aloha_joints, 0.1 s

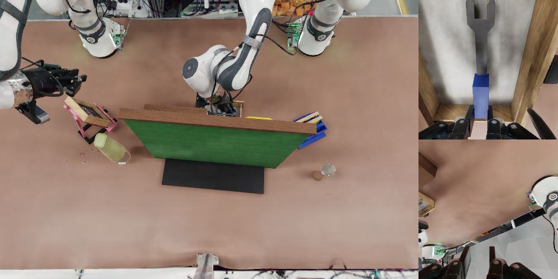R joints -119 -28 106 -90 40 53 29, 426 -383 395, -64 35 -68, -57 -81 13, 26. L joints -71 39 19 -100 6 116 37, 392 120 53, 4 46 -89, -100 7 0, 17. Camera 870 30 1042, -34 -1 -94, 0 100 -2
[-1.243, 0.675, 0.335, -1.747, 0.103, 2.032, 0.638, 0.20, -2.076, -0.493, 1.855, -1.569, 0.696, 0.922, 0.500, 0.30]

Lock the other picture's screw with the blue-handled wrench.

[-1.235, 0.701, 0.328, -1.743, 0.089, 2.067, 0.637, 0.00, -2.076, -0.493, 1.855, -1.569, 0.696, 0.922, 0.500, 0.30]
